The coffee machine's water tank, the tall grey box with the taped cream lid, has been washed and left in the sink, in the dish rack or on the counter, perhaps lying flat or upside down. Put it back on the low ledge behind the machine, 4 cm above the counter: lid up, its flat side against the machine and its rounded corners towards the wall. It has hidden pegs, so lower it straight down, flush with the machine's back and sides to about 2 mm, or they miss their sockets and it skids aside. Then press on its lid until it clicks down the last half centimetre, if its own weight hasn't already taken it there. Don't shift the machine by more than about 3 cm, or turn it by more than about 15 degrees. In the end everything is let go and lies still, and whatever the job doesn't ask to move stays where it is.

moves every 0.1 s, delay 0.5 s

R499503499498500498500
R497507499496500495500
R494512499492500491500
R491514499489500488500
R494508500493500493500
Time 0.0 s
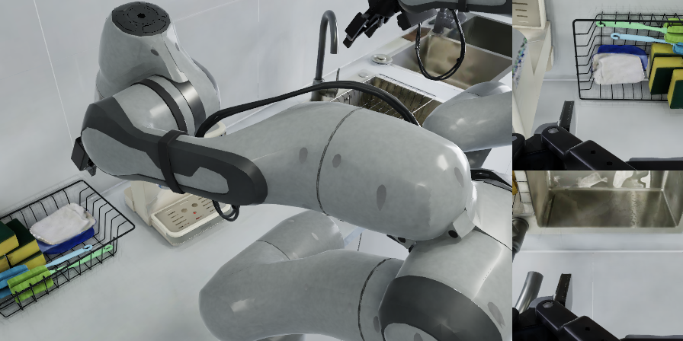C538 R561634555466589532430498429087e656588440 L437634427467588534430501429087e552590329

R495506500494500493500
R498509496493500492500
R495510499492500491500
R495503503496500496500
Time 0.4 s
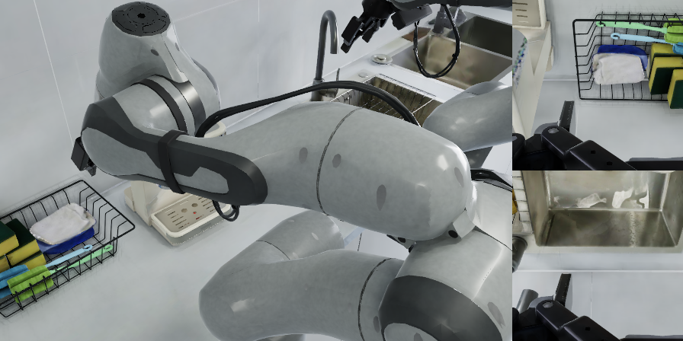C538 R560638554474594524430499428087e652583444 L437634427467588534430501429087e552590329

R499502499496500496500
R500504496495500495500
R496507499494500494500
R495506502495500494500
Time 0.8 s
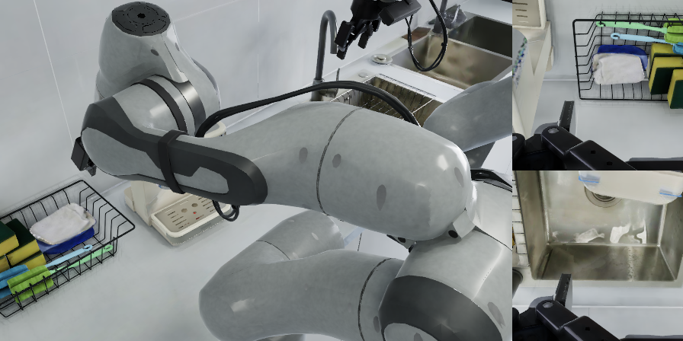C538 R558642553486598514430500428087e646575451 L437634427467588534430501429087e552590329

R497504499495500495500
R498502498496500496500
R498501499498500498500
hold
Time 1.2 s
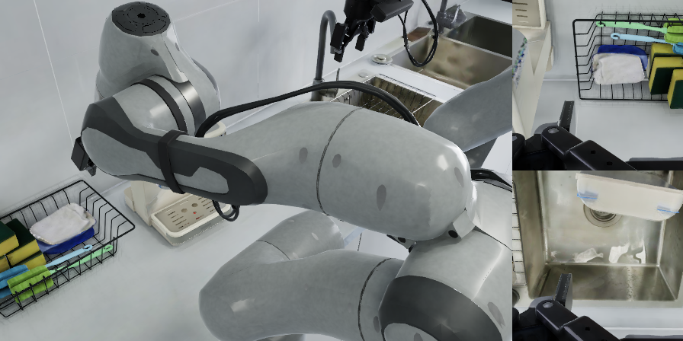C538 R557644553493600507430500428087e641570457 L437634427467588534430501429087e552590329

hold
hold
hold
R500510500500502500500
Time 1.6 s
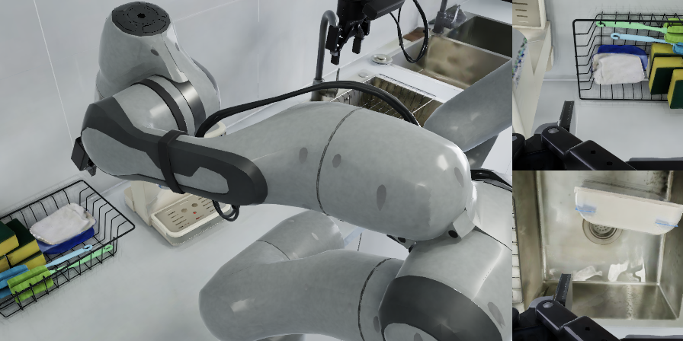C538 R556646553500600501431500428087e636567462 L437634427467588534430501429087e552590329

R500519500500504500500
R499531501502507500500
R499535501502509500500
R499534501502508500500
R499533502502511501500
R498534502502515501500
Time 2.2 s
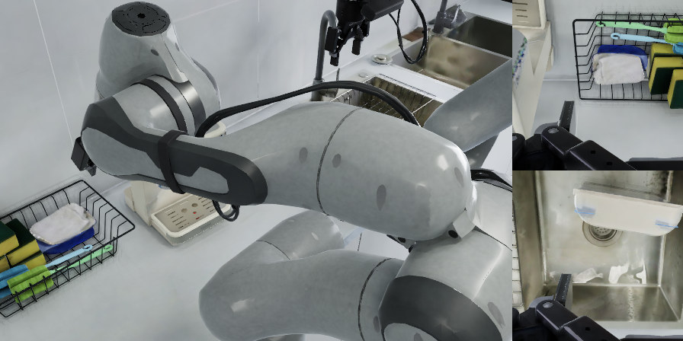C538 R556648553500600500429500430087e635567463 L437634427467588534430501429087e552590329

R499527500502511500500
R498520501502512500500
R498516501502517501500
R498514501501518501500
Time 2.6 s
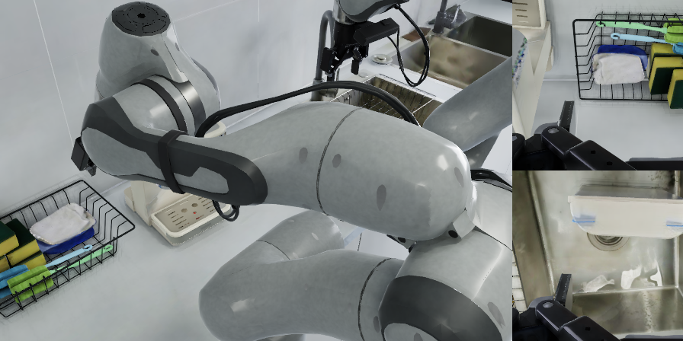C538 R556662553500600502420501440087e633566463 L437634427467588534430501429087e552590329

R498508501500518501500
R498501501500518500500
R498501499500518500500
R498504499500518500500
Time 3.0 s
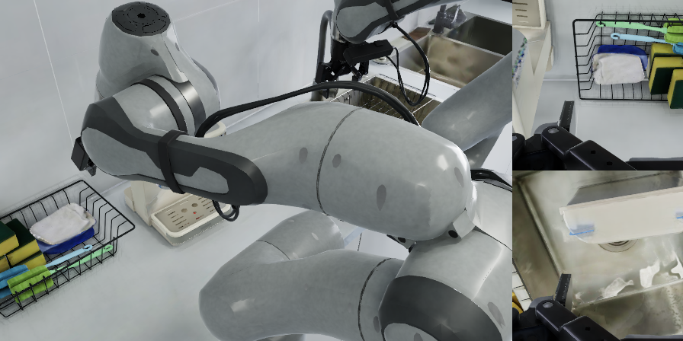C538 R555672553500600505409502458087e629565464 L437634427467588534430501429087e552590329

R498505500500518501500
R498508500500518501500
R497509498499518501500
R498511498499518500500
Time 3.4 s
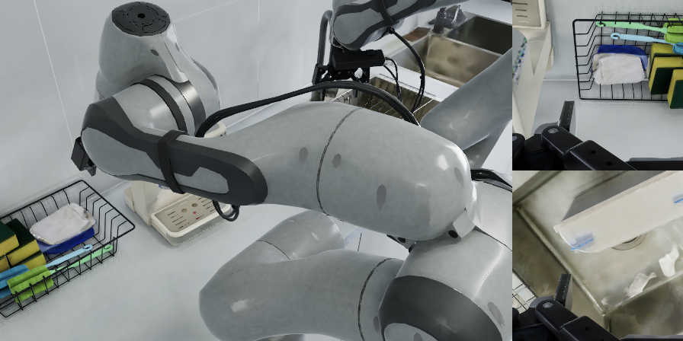C538 R555675552500600505401501485087e626564464 L437634427467588534430501429087e552590329

R498511499499518500500
R498512499500517501500
R498512498500517501500
R498513498499518500500
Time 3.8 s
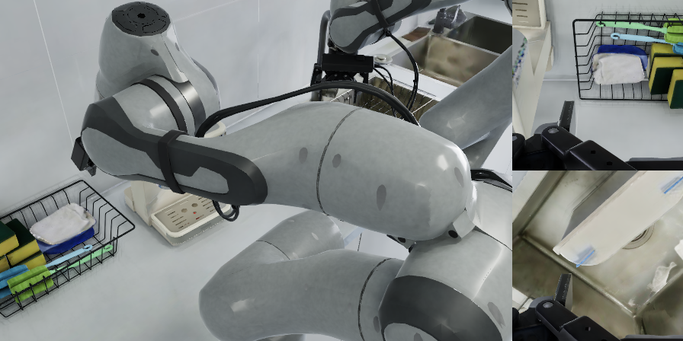C538 R554677552501600504401500513087e623564464 L437634427467588534430501429087e552590329

R497513498499518500500
R497512499499517501500
R498510499500515501500
R498507499500511500500
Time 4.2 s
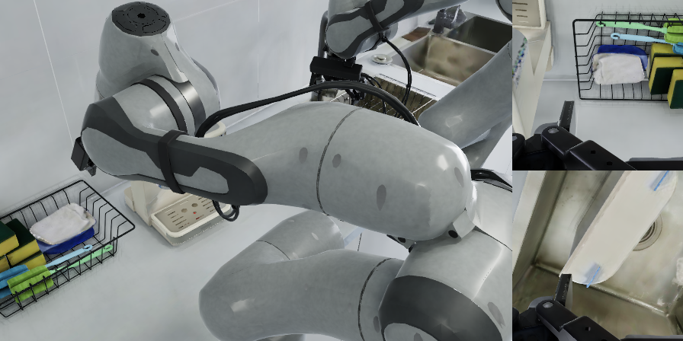C538 R553682551501600503408500540087e620563465 L437634427467588534430501429087e552590329

R499507499500509500500
R498507499500510500500
R499508500500510500500
R499507500499508500500
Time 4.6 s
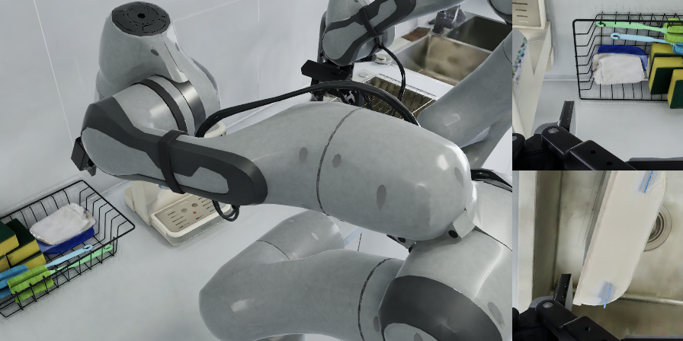C538 R552687549501600501422500563087e616563467 L437634427467588534430501429087e552590329

R499505500499506501500
R499502501500503501500
hold
hold
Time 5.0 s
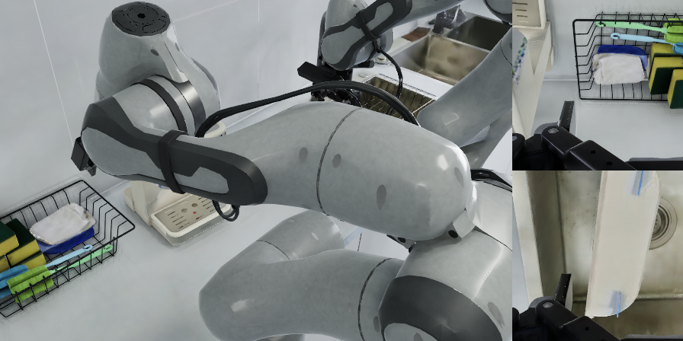C538 R552689549501600501433500574087e615562468 L437634427467588534430501429087e552590329

hold
R500510500
R500519500
R500529500500500500491
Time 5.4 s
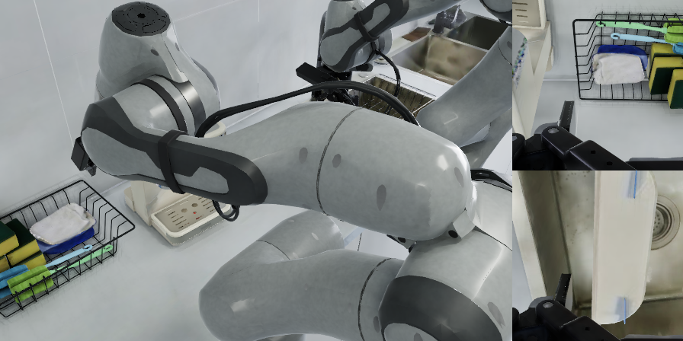C538 R552691549500600500438500579087e613562470 L437634427467588534430501429087e552590329

R500527501501500500491
R500523501501500500493
R500514500
R500512501
R500511501
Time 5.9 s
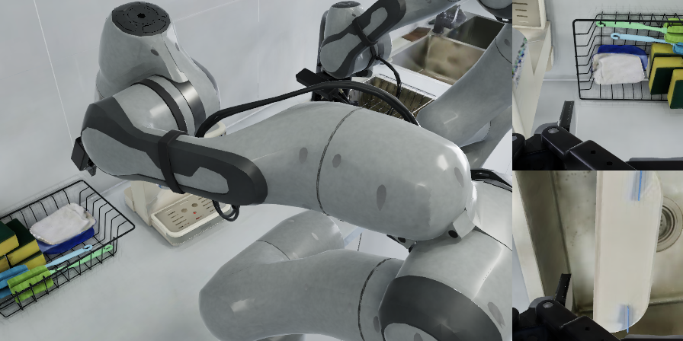C538 R552696548500600500438500579087e612562473 L437634427467588534430501429087e552590329

R501512501
R500509501
R500507501
R500507501
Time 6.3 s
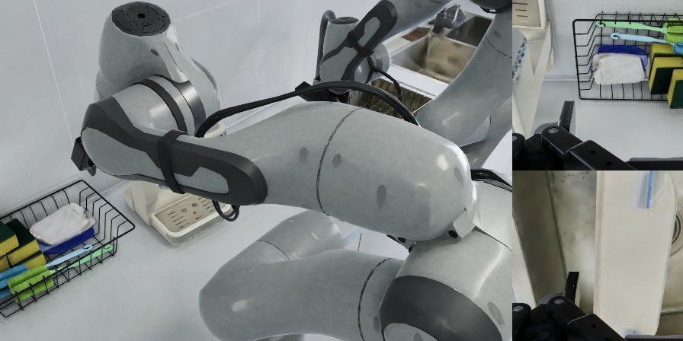C538 R552704548500600500438500579078e607561481 L437634427467588534430501429087e552590329

R501508501
R500508501
R500505500
hold
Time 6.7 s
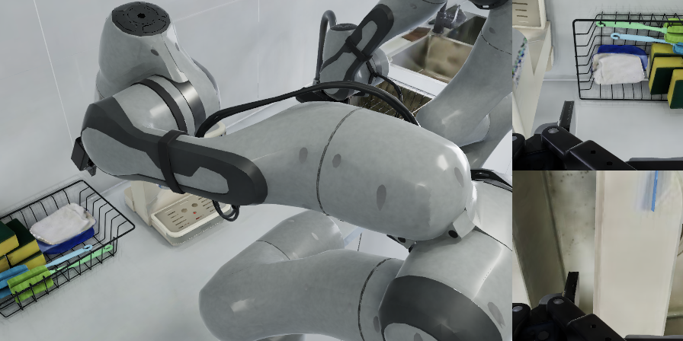C538 R552708548500600500438500579079e605562485 L437634427467588534430501429087e552590329

hold
hold
hold
R500498501500500499493
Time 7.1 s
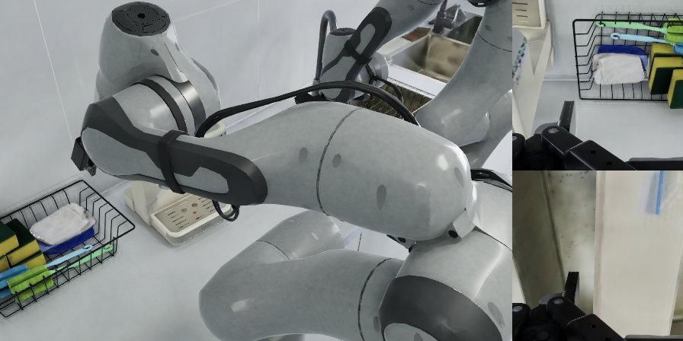C538 R552711548500600500438500579079e604562488 L437634427467588534430501429087e552590329

R500497502500500499493
R500498501500500499464
R500499500500500500471
R500500499500500500473
R500500500500500500483
R500500500500500500485
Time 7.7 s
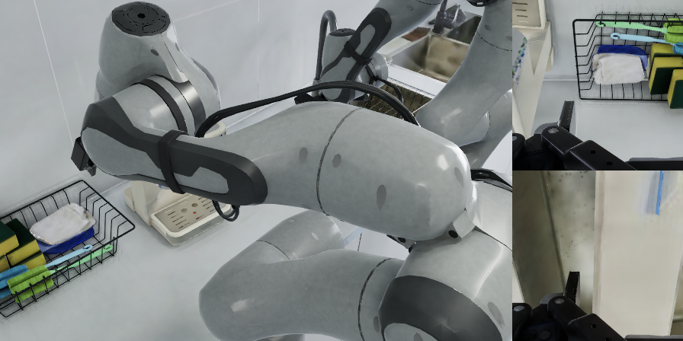C538 R552711548500600500438500579074e603562488 L437634427467588534430501429087e552590329

R500500500500500500485
R500500500500500500485
hold
hold
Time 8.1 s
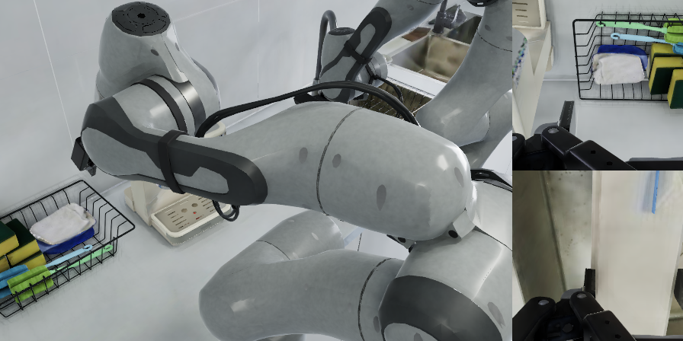C538 R552711549501600500438500579057e604562487 L437634427467588534430501429087e552590329

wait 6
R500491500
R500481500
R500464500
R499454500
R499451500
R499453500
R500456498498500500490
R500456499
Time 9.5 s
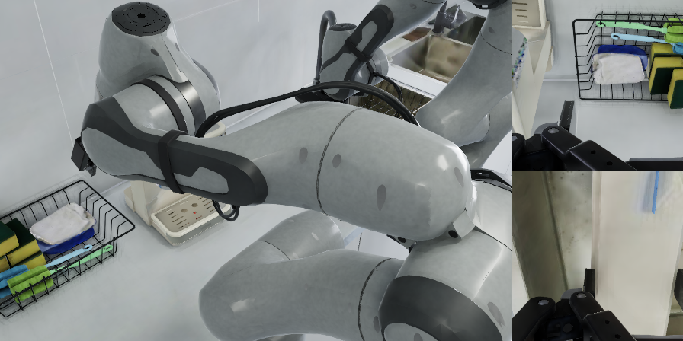C538 R552706549501600501438500579057e606562482 L437634427467588534430501429087e552590329

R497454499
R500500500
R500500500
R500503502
